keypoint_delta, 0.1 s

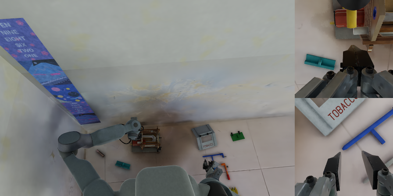R 440 1499 159, 13 78 61, 89 17 -41, 31. L -93 1373 291, -1 100 -4, 100 1 1, 0. Camera 1572, -1 91 41, 100 1 0

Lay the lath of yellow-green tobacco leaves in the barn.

R511500476513505494499505489 L500500500
